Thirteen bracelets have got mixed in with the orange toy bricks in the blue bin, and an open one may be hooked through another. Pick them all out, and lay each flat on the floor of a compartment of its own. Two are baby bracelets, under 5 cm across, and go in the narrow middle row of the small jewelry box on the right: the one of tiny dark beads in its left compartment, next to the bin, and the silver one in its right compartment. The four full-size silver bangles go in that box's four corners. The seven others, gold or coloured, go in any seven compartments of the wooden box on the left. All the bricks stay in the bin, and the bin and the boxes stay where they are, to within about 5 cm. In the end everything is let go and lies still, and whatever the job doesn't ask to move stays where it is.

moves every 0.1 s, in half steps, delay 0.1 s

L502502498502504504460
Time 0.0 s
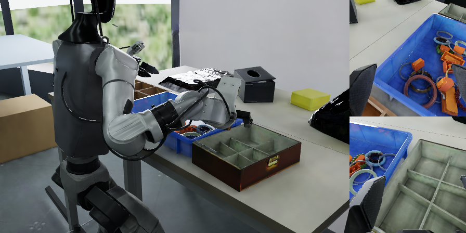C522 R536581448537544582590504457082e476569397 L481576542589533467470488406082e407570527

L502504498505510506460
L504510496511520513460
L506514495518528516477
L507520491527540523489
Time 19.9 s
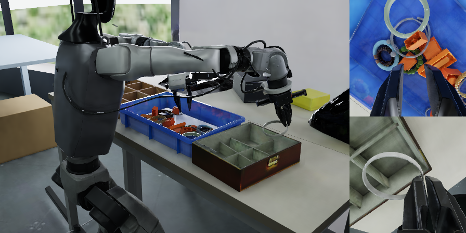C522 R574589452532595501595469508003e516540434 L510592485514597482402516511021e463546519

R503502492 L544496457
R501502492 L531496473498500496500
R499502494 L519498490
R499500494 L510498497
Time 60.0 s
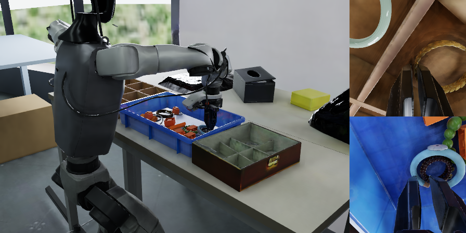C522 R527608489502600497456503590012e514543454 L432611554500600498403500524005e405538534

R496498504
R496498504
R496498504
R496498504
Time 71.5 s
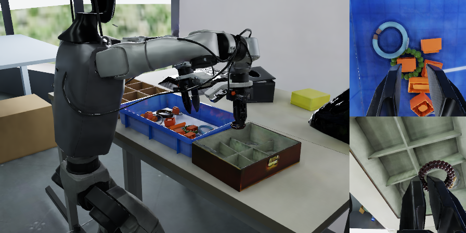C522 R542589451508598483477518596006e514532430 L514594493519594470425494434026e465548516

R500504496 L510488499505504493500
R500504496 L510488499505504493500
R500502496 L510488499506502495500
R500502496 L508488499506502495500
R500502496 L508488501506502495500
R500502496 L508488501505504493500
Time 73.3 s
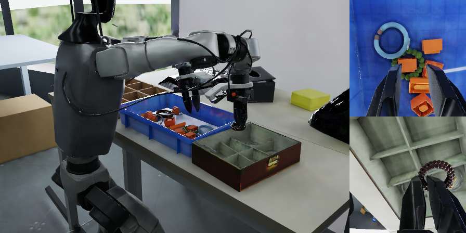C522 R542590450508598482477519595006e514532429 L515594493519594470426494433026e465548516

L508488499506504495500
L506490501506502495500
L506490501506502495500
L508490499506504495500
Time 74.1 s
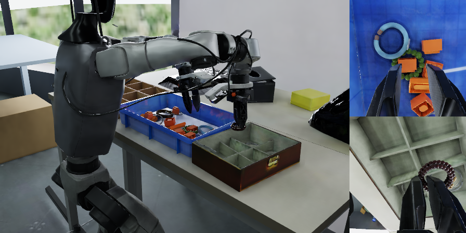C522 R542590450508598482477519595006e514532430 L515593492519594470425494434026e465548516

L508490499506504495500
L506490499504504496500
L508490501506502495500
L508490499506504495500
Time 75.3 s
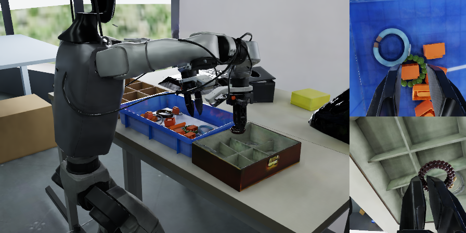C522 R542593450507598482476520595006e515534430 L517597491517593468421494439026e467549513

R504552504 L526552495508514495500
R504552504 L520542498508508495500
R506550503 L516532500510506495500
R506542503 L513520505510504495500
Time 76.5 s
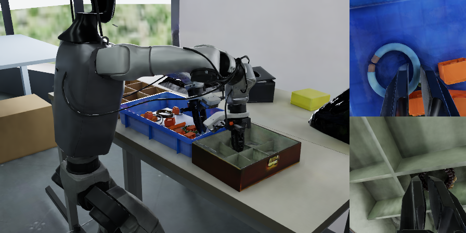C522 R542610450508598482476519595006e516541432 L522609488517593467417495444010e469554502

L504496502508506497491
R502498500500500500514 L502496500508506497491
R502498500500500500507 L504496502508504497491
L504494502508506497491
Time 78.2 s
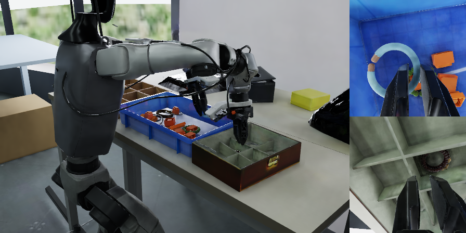C522 R544600450510598482477520595013e515537431 L522594490522592467417500444010e468548511

R492454499 L505478493503504494491
R494478499 L505486493504504496491
R496492498 L506488495504504496491
R498500498 L506486495504504496491
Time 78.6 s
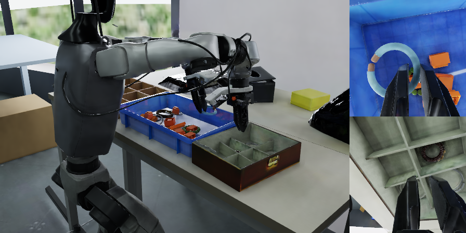C522 R543592451509598482476520595013e515533430 L521592489523591467417501444010e467547512

L506488495504504496491
L506488495504504496491
L506488495504504496491
L506488495504504496491
L506488495504504496491
L506490495504504496491
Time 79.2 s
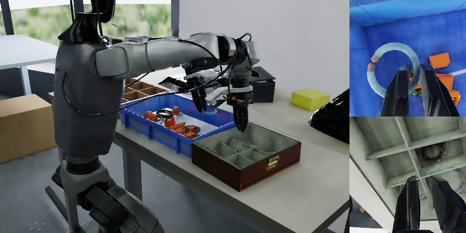C522 R543592451509598482476519595013e515533430 L522591489524591467416502445010e467547512

L504494498
hold
hold
hold
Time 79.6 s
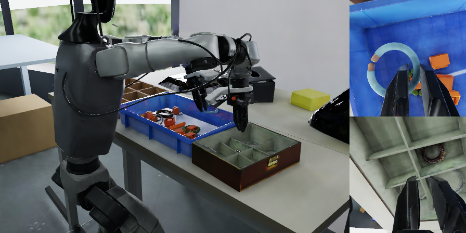C522 R543592451509598482476519595013e515533430 L522591488524591467416503446010e467546513

hold
L495498507500498500491
L486500516500496500491
R493500509500500500532 L469502531500490500491
R488500519502498500532 L454506541498484502491
R473500545504498498519 L435504555496480502491
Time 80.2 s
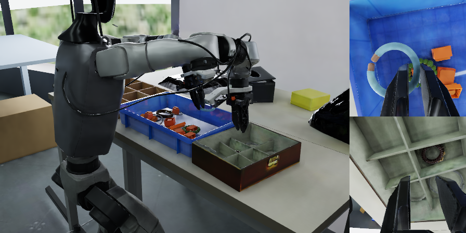C522 R542593451508598482476519595034e515533430 L519591493526591469418504442010e464547517

R463498564504496496500 L424502560496476500491
R445498592508494495500 L409500576496472500491
R433500612510492495500 L400498583496470500491
R423498627512492495500 L393496596498466498491
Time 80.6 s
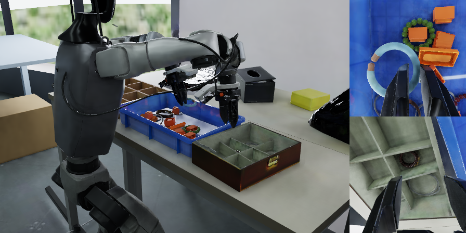C522 R535593463511598484474518595044e515532433 L505592508530591473430503429010e451551530

R420498633511494493500 L393496594498466498491
R420496635511496493500 L395494594496466496491
R420496635511496493500 L397494595496466496491
R422494635513496493500 L401492595495468494491
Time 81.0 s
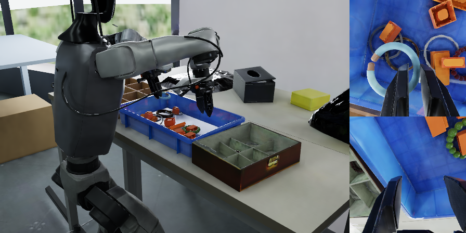C522 R520594486515598490468515593044e514533448 L484593527535592481449502414010e428551538

R426492635515498492500 L403490595495468492491
R431490630515498494500 L406490598497468492491
R435488626514500495500 L410490602497468492491
R449488606512500495500 L422490595499470490491
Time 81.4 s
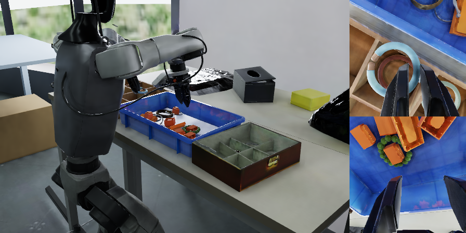C522 R505595509519598497463510592044e507535467 L464593545538592488469500405010e407546535

R461488591512502495500 L427492590499472490491
R478488563510502497500 L442492575499476492491
R487490546508500497500 L451494566501478494491
R499490524 L461498546500484496491
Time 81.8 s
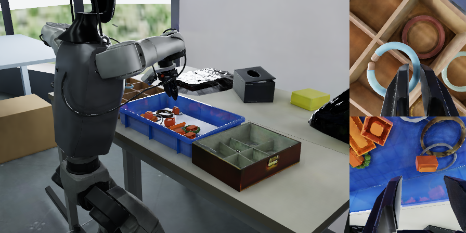C522 R497594523520598501462507592044e496539478 L451593559543590494485500401010e400539531

R499492512 L468502536500488498491
R503492506 L478502520500492500491
R500494504 L483504510498494502491
R500494504 L486504503
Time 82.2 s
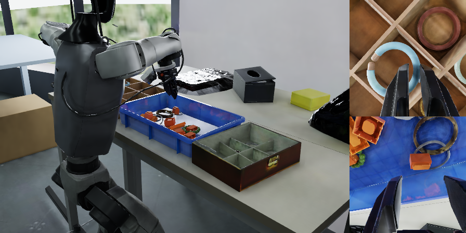C522 R497594525521598502463506593044e494539480 L448593564545589496490501400010e400539531

R500494504 L488502503
R500494504 L490502503
R500494504 L490502503
R500494504 L490502503
R500494504 L490502503
R500494504 L490502503
R500496504 L490502503
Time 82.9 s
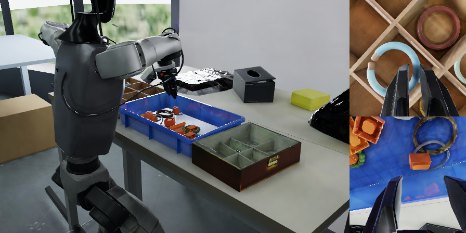C522 R497594525521598503462506592044e494539480 L447593564545589496491500400010e400539531

R502496504 L490502503
R502496502 L490502503
R500496502 L492502503
R498496502 L494502501
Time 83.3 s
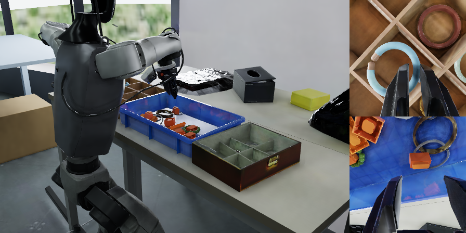C522 R497594525521598503462506592044e494539480 L447594565545589496492500400010e400539531

R500496504 L494500501
R500496504 L494500501
R500496502 L496500500
hold
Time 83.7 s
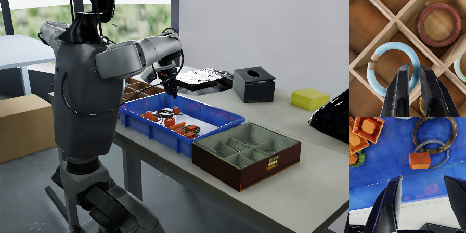C522 R497594525521598503463505593044e494539480 L447594564544589496492500400010e399538531

hold
R502496504
R502496504
R502498502
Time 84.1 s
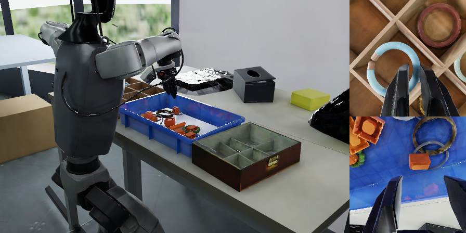C522 R497593525521598503462505592044e494539480 L447594564544589496492500400010e399538531

hold
hold
hold
R502498502
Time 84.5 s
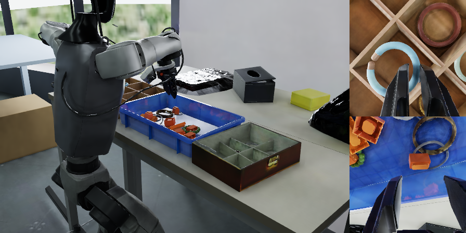C522 R496593525521598503462505592044e494539480 L446594565544590496492500400010e400539531

R504508502 L500506504
R506518501 L503512506
R510540501 L507526507502500502491
R512558501 L505540508
R512560501 L501550508
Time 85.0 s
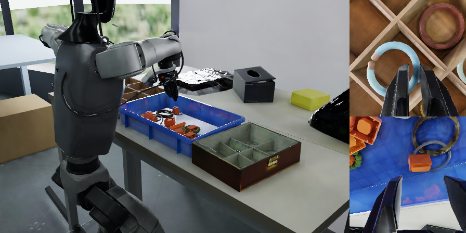C522 R497597526521598503463505593044e493541480 L448596565545589496492499400010e400541532

R514552503 L499556506
R512536501 L498550504
R510524501 L500544502
R508514499 L500530502
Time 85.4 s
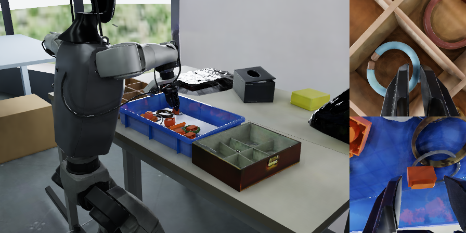C522 R499605526521598503463505593044e491547481 L448605566544590496493499400010e401547532

R504508498 L500522500
R502506496500500498460 L500512500
R500506496498498500460 L502506500
R502504498498500498468 L502504500
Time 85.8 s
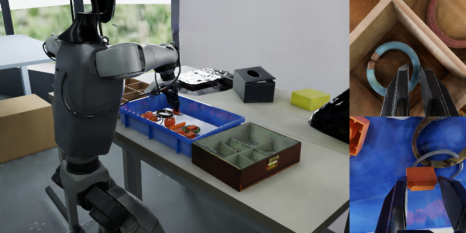C522 R499606526521598504463504593032e490548481 L447608566544590497493500400010e402550533

R502504498498500498469 L502504498
R500504498498498500469 L504502498
R500506496 L504502498502504500514
R500504496 L504502498502504500507
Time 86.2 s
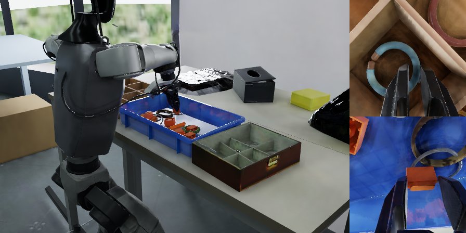C522 R500606527521598504462504593032e490548481 L447608566544590497493500400012e402550533

R500506496 L504502498
R502506496
R502504498 L502502498
R500504498
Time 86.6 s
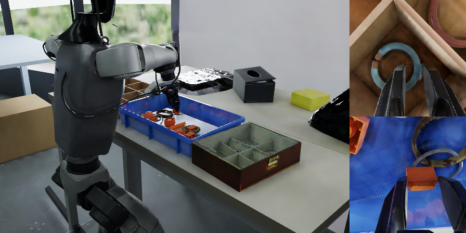C522 R499606526521598504462504592032e490548481 L447608566544590497493501400016e402550533

R500504496
R498506496
R498506496
R502498498 L500496498
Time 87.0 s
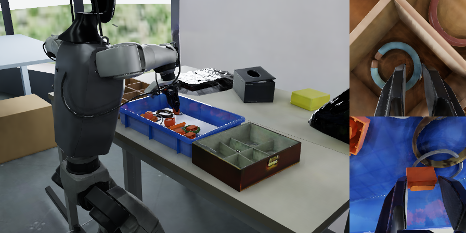C522 R499606526521598504462505592032e490547481 L447609566544590498492501400016e402549533

R500490498 L500490498
R500474498 L500470498
R498460498 L498452500
R496454498 L500434498
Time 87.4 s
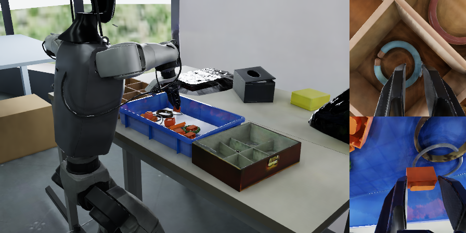C522 R500603526522598504462505592032e491546481 L446606567543590499491503400016e401547532

R492454499 L501426494
R494466499 L503436494
R494476499 L508448495
R496490498 L508472495
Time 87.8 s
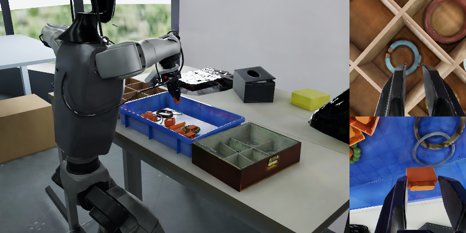C522 R500596526522598503462505592032e493541480 L446595567542591499492502400016e400540532

R496496498 L506486497
L504492498
L504494500
L504494500
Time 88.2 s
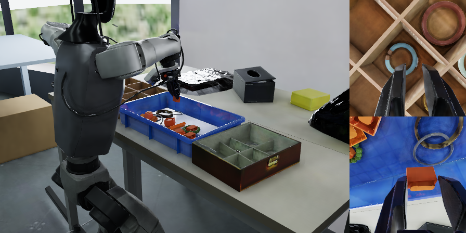C522 R500595526522598503462505592032e493540480 L446593566543590498491502400016e400539531

L504494500
L502496500
L502496500
L504496500
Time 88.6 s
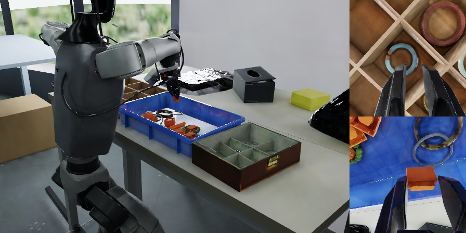C522 R499595526521598503462505592032e493540480 L446592566543590498491502400016e400539531

L504496500
L502496500
L502496500
L502496500
L502496500
L502496500
L502496500
L502496500
L502496500
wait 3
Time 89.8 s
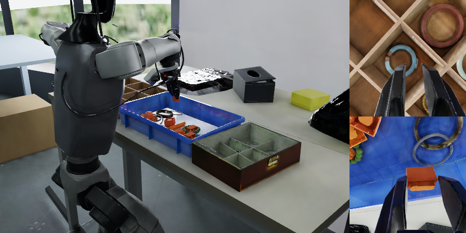C522 R499595526521598503462505592032e494540480 L447592566544590497491501400016e400539531

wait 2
R507500493502500498490
R512500485
R519502472506500495490
R522506463507498493490
R524520459507496491490
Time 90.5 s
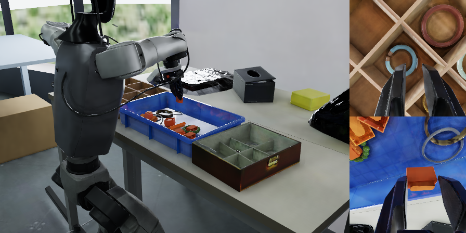C522 R504595521523597505464504593032e499538475 L447592566544590497492501400016e400539531

R520532460507496491490
R513544470505496493490
R508550481504496496490
R501548494
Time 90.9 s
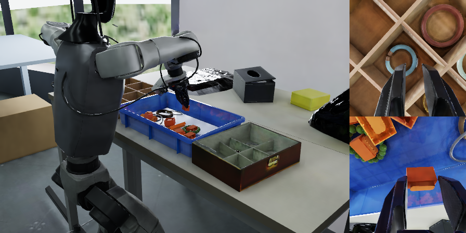C522 R507600515527596507464503593032e505538470 L447592566544590497492501400016e400539531

R502540500
R498528504
R498518504
R498510504502498500514
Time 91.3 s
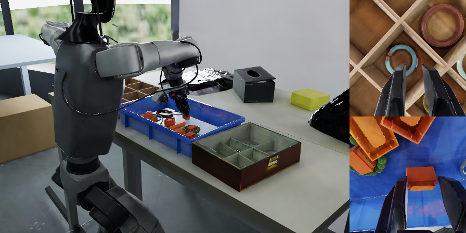C522 R508606514527596508463503593032e506542469 L447592566544590497492501400016e400539531

R496506504502498500511
R496504504502498500509
R494504505
R494504503
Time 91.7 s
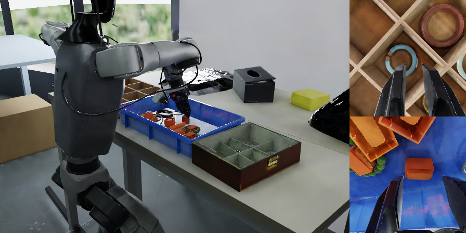C522 R508607514528596508463503593042e506542469 L447592566544590497492501400016e400539531

R494504503
R494504503
R494504503
R494498503
R494492503
R492474501
R492458503502502502500
R485448506503512506480
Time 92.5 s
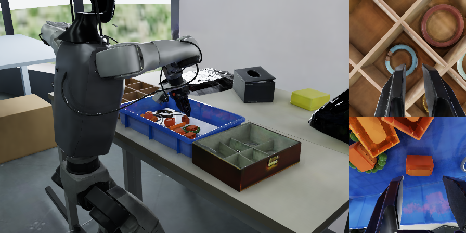C522 R509604514529595508463503593042e506541469 L447592566544590497492501400016e400539531

R479448508503520510480
R473454511506538515489
R471460513506550519500
R466476518510568523500
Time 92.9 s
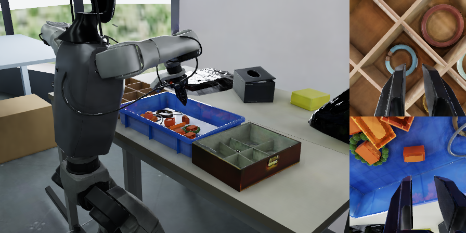C522 R505595515524597504482500598023e505537470 L447592566544590497492501400016e400539531

R462486524513578525500
R462494524517586526500
R464498522519588526500
R466500520522588522500
